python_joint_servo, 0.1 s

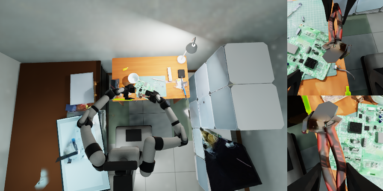R joints -12 61 -18 -117 18 30 -53, 468 -184 109, 23 60 -77, 93 -37 -1, 32. L joints -58 26 -66 -76 30 8 -55, 488 -54 159, -10 -72 -69, -99 14 0, 89. Camera 212 -131 1465, 19 -1 -98, -4 -100 0
right.servo_j([-0.214, 1.069, -0.321, -2.041, 0.316, 0.532, -0.921])
right.gripper.move(0.032)
left.servo_j([-1.012, 0.448, -1.146, -1.318, 0.518, 0.143, -0.952])
left.gripper.move(0.089)

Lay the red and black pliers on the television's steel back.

right.gripper.move(0.000)
left.servo_j([-1.005, 0.440, -1.145, -1.314, 0.514, 0.144, -0.947])
left.gripper.move(0.090)
